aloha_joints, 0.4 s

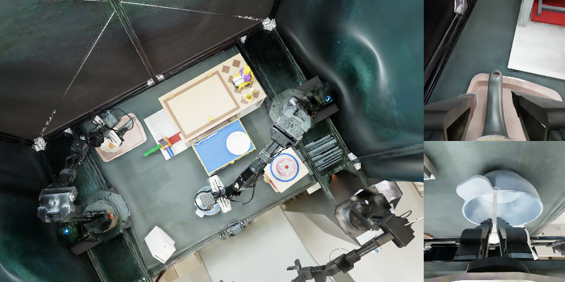R joints 22 23 14 -56 23 76, -147 53 64, 7 66 -74, -99 10 -1, 5. L joints 66 6 42 106 -35 -67, 305 208 72, 18 -68 -71, -97 -26 0, 38. Camera -109 9 1459, 12 -7 -99, -48 -88 0
[1.156, 0.102, 0.728, 1.854, -0.605, -1.174, 0.60, 0.388, 0.405, 0.249, -0.986, 0.408, 1.334, 0.07]

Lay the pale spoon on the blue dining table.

[1.156, 0.102, 0.728, 1.854, -0.605, -1.174, 0.62, 0.390, 0.358, 0.217, -0.871, 0.449, 1.218, 0.03]
